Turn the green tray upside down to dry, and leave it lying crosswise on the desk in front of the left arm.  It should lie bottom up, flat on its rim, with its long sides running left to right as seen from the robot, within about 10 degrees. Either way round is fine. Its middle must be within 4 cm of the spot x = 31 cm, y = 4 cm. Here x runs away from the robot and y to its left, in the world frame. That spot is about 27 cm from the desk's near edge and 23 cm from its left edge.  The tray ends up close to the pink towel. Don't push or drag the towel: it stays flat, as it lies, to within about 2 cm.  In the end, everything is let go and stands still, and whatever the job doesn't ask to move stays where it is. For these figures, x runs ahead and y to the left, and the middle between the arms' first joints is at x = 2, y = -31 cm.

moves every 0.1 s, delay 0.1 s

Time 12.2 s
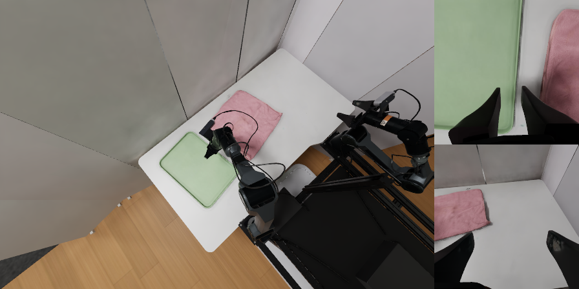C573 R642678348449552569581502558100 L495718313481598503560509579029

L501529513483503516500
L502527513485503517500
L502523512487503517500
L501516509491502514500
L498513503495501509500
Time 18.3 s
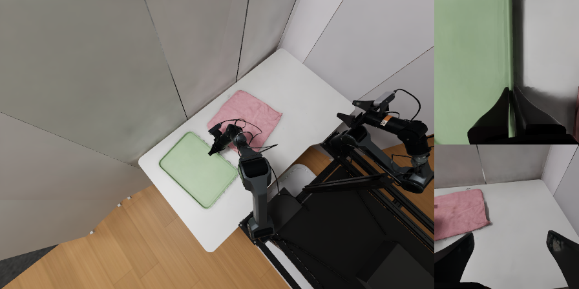C573 R642678348449552569581502558100 L494740315457589484561541568007

L498459498513500489494
L497456496515501489494
L495453494516501488494
L494452492517500487494
L492451490518500486494
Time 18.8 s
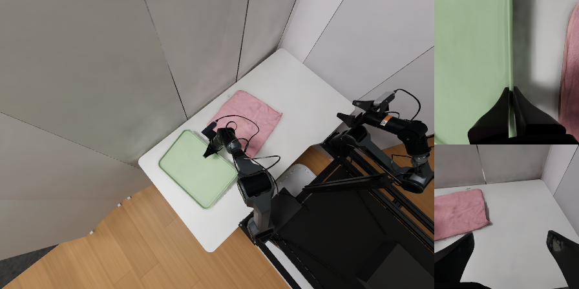C573 R642678348449552569581502558100 L492724313474596500565517574007

L490450489519500486494
L489450486519500485494
L489451484520499485494
L490450481520498485494
L491449480521497485494
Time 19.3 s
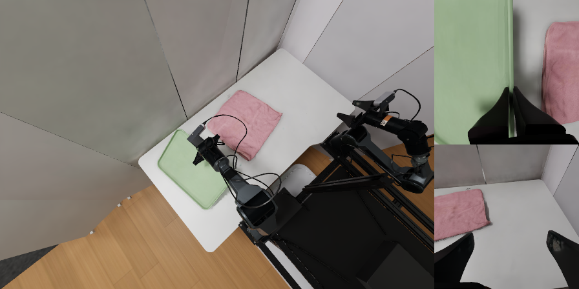C573 R642678348449552569581502558100 L486707306493597523564486575007

L494449480521494485494
L496449481521492486494
L499451484521489487494
L501452485520488488494
L504456488520487490494
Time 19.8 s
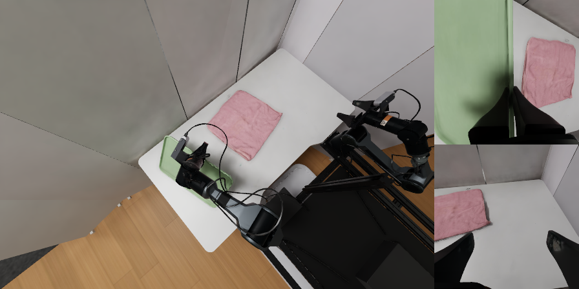C573 R642678348449552569581502558100 L480691296506588547548456576006

L506459489519486492494
L506461492519485494495
L505462494518483496495
L504464497518482498495
L503466499518481499495
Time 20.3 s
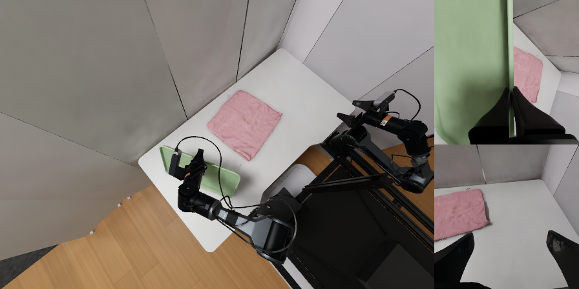C573 R642678348449552569581502558100 L482681291506577564526437573006

L500469501518480501495
L498471502517479502495
L497473503516478502495
L497474503516477503495
L497476502515476504495
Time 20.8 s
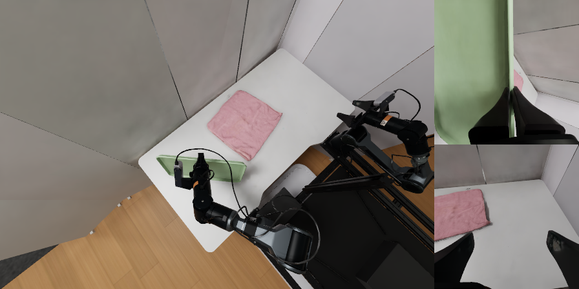C573 R642678348449552569581502558100 L483675290487564576502424565006

L499477502515477504495
L499477501514477504495
L498478499514476505495
L497478496513476506495
L496478493513476506495
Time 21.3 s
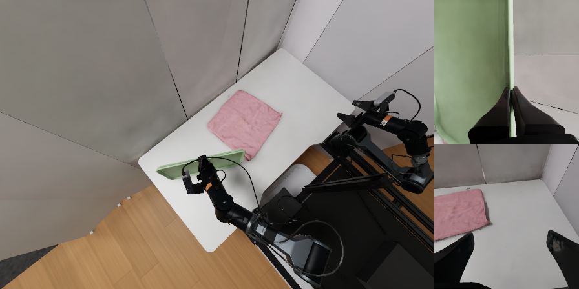C573 R642678348449552569581502558100 L483674290461554575485416553006

L494479491514476508495
L492480489514476509495
L487482489515478511494
L483483489516479512495
L482483493518483514495
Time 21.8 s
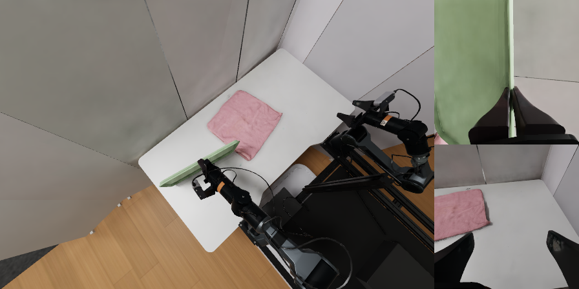C573 R642678348449552569581502558100 L482675287437543565476410536006

L483483497518488516495
L485483503518494516495
L487481506520499516495
L492485506515501512495
L496488504510501509495
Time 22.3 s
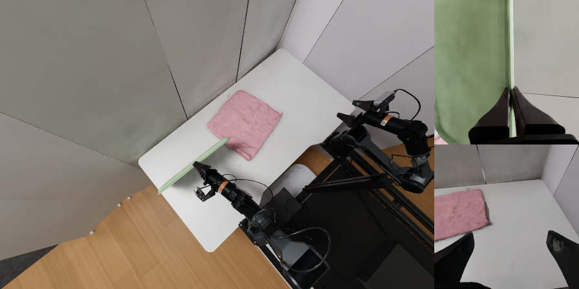C573 R642678348449552569581502558100 L476679286425526561483403519006

L497490502505500507495
L497489500504499506495
L497488500504499506495
L497490500504499505495
L498492500503499504495
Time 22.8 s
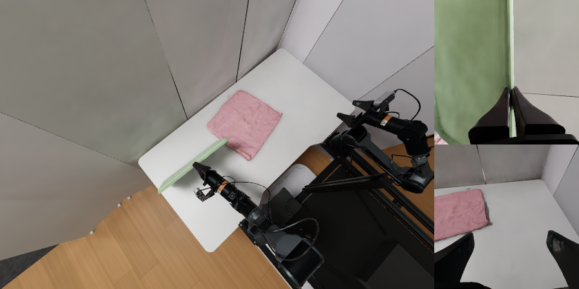C573 R642678348449552569581502558100 L476682287425523562485403517006

L498494500503499504495
L499496499502500503495
L500498500502500502495
L500497500
L500497500
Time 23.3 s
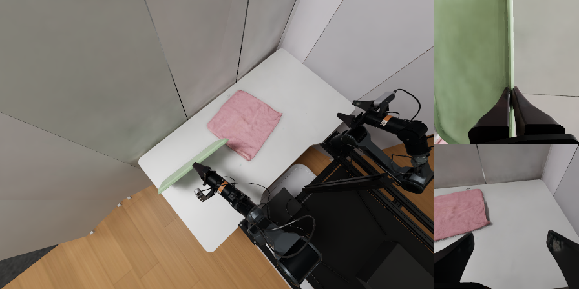C573 R642678348449552569581502558100 L476682286425521562486402517006

L499497500
L500497501
L500496501
L500497500
L499497500
L500497500
L500497501
L500496501
L500497500
L500497500
L499496500
L497500500501497501514
L494505500500494501514
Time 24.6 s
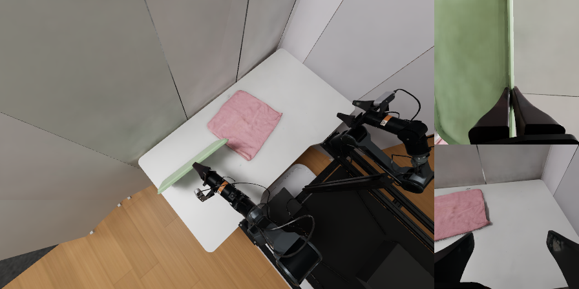C573 R642678348449552569581502558100 L476682286425521562486402516007

L496509499498493500528
L499510496496494500520
L507506489494494499526
L514503482493493499518
L519506476491492498525
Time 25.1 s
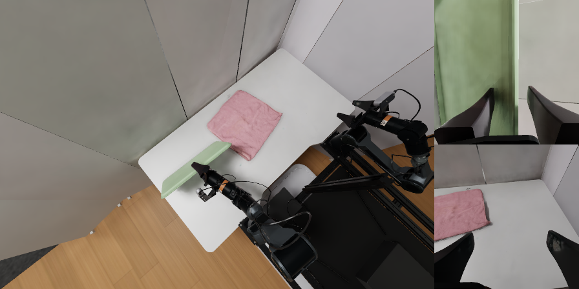C573 R642678348449552569581502558100 L475687285421525556483403519046

L521510472490491496518
L521517472489491496524
L521521473488490496517
L517525475488490497520
L513526476489490498513
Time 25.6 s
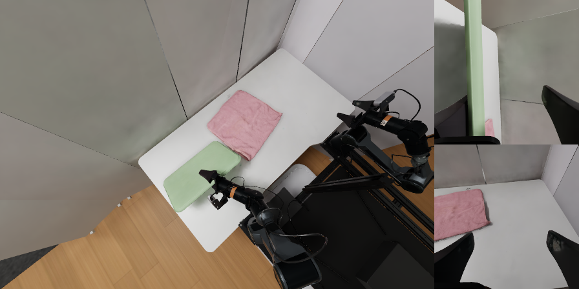C573 R642678348449552569581502558100 L486695274418540541472409532090

L510524480491491499506
L509528482491493499500
L508531484492493499500
L507534485492494499500
L506535487492495499500
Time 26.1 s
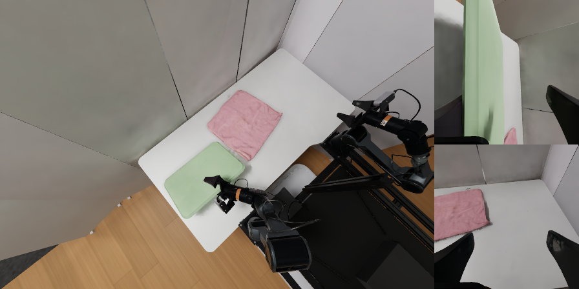C573 R642678348449552569581502558100 L490707267417549527464416540099

L506536489493496499500
L504527492495498500500
L503524495496500500500
L502525497496501500500
L501523498496501500500
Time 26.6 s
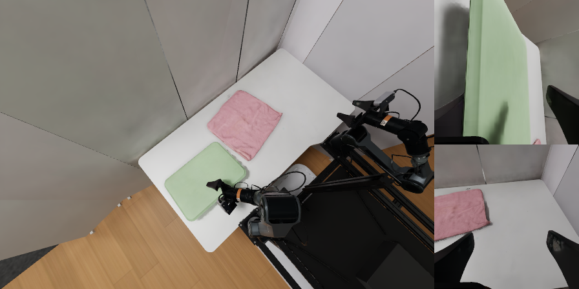C573 R642678348449552569581502558100 L493723262418555516457423547099

L501519500497502500500
L500512501
L498507501499501502500
L501502498499501501500
L503500494497501501500
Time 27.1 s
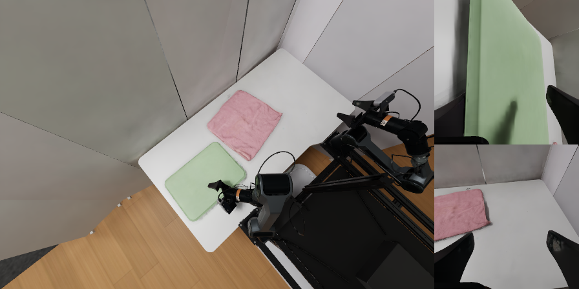C573 R642678348449552569581502558100 L495733261421559514454427551099

L507499490495501499500
L510500484493500497500
L511500481490498494500
L511499482489498493500
L510490488491502494500
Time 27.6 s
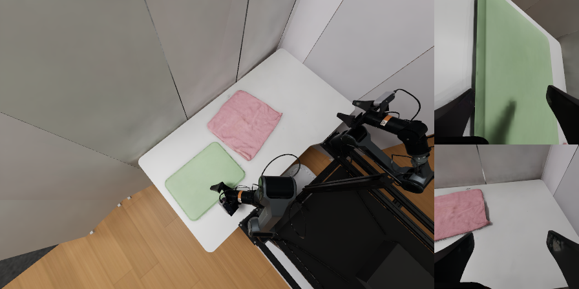C573 R642678348449552569581502558100 L498734257424564509450434556099

L510481495494505496500
L508469502502509499500
L506461505508511501500
L498456510512508505500
L490454514513504508500
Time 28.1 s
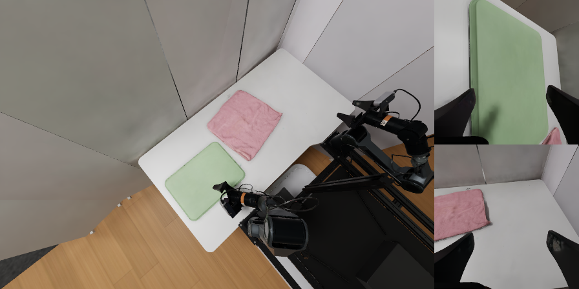C573 R642678348449552569581502558100 L502723258427566517453433558099

L490468509509501508500
L493481505504501505500
L496492501
L498495500
L499496501
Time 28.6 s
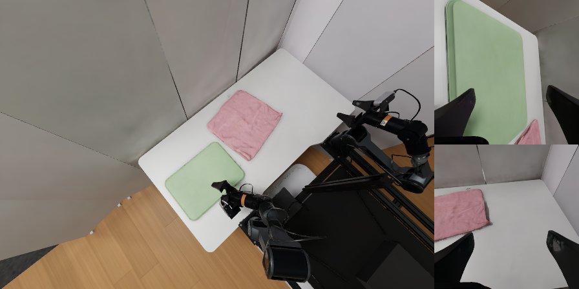C573 R642678348449552569581502558100 L499715261424560525458426553099

L499496501
L499496501
L499496501
L498496501
L498496501
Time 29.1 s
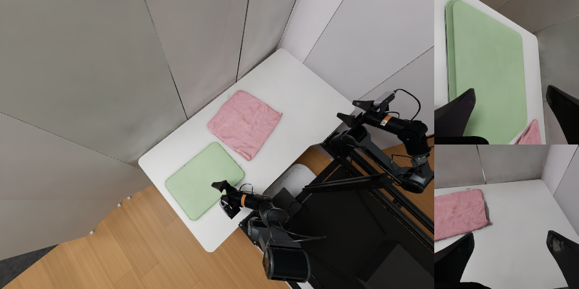C573 R642678348449552569581502558100 L499715261424560525458426553099

L499496501
L499496501
L499496501
L499496501
L499496501
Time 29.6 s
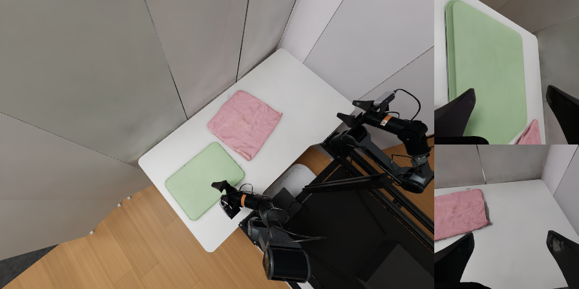C573 R642678348449552569581502558100 L499715261424560525458426553099

L499496501
L499496501
L499496501
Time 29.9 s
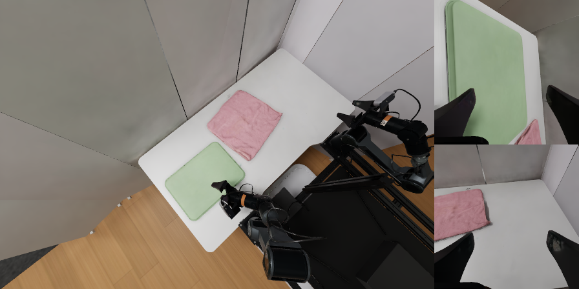C573 R642678348449552569581502558100 L499715261424560525458426553099

L498497500
L498496500
L499497501
L499497501
L499497501
L499497501
done
